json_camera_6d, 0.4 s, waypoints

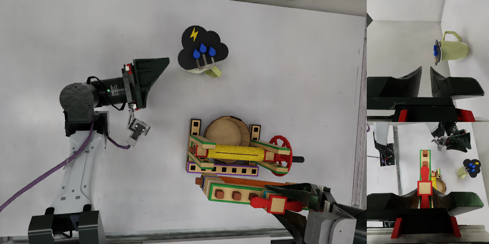R 160 141 434, -90 -14 42, 14 -99 -2, 31. L -45 -122 530, 97 -18 15, -17 -7 98, 21. Camera 702, 16 5 -98
{"right": {"position": [0.160, 0.141, 0.434], "rotation": [-0.422, -0.038, -0.906, 0.143, -0.989, -0.025], "gripper": 0.031}, "left": {"position": [-0.045, -0.122, 0.530], "rotation": [0.165, 0.982, 0.096, -0.168, -0.068, 0.983], "gripper": 0.021}}

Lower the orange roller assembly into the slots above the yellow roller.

{"right": {"position": [0.169, 0.106, 0.449], "rotation": [-0.400, 0.000, -0.917, 0.085, -0.996, -0.037], "gripper": 0.019}, "left": {"position": [-0.045, -0.122, 0.529], "rotation": [0.164, 0.982, 0.096, -0.168, -0.068, 0.983], "gripper": 0.022}}
